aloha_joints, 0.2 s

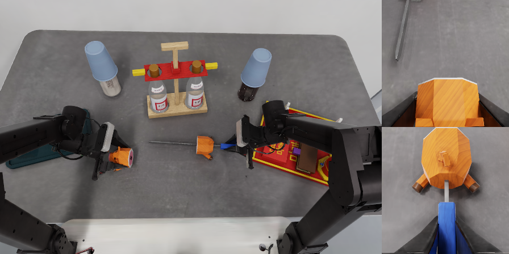R joints 5 102 50 -26 -45 -77, 300 -156 27, 4 71 -71, 100 -6 0, 16. L joints -2 97 47 -39 47 92, 254 164 47, -4 -74 -67, -100 6 -1, 54. Camera -2 -12 747, 46 -3 -89, -1 -100 3
[-0.035, 1.697, 0.826, -0.673, 0.818, 1.606, 0.58, 0.086, 1.782, 0.879, -0.459, -0.780, -1.351, 0.17]

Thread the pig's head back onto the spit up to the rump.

[-0.101, 1.853, 0.986, -0.612, 0.823, 1.509, 0.14, 0.086, 1.782, 0.879, -0.459, -0.780, -1.351, 0.00]
